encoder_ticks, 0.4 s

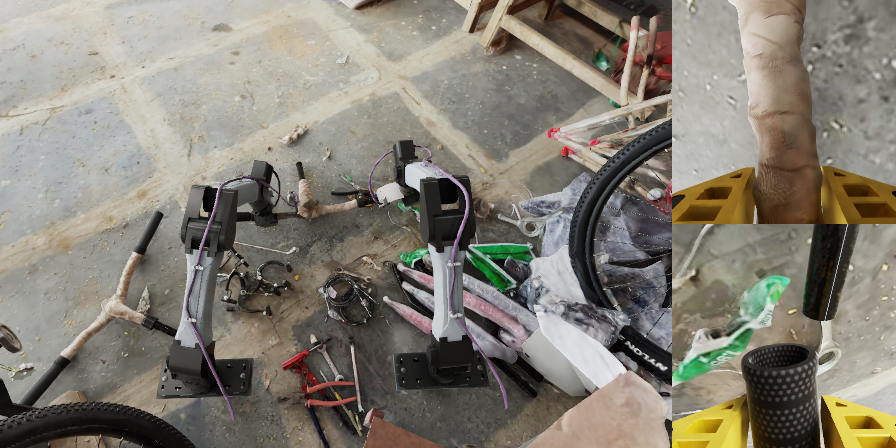R joints 4 141 100 -29 16 -102, 528 -280 130, 33 -25 -91, 93 27 26, 32. L joints -11 151 103 -30 2 71, 502 167 58, 21 -8 -98, -97 -15 -19, 29. Camera -130 -30 1123, 49 -1 -87, -3 -100 -1
2091,3657,3184,1714,2229,886,32,1922,3763,3224,1708,2074,2853,29

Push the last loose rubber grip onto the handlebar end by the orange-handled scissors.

2085,3654,3194,1728,2226,867,0,1913,3762,3203,1713,2054,2863,0
